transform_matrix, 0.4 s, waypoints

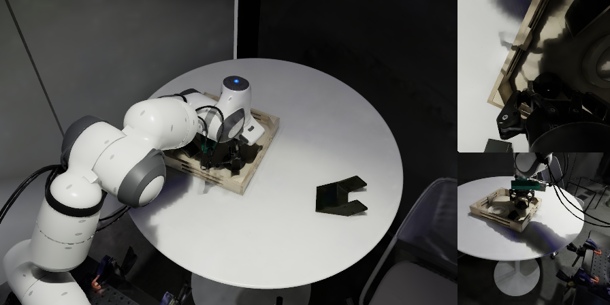R 649 -74 10, -1 1 -100, 81 59 0, 72. Camera -121 -517 1220, 52 31 -80, 52 -86 0
matrix: -0.586 0.810 -0.006 0.649 0.810 0.586 0.006 -0.074 0.008 -0.001 -1.000 0.010; gripper: 0.072

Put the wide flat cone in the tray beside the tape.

matrix: -0.586 0.810 -0.003 0.650 0.810 0.586 0.006 -0.074 0.007 0.001 -1.000 0.011; gripper: 0.033
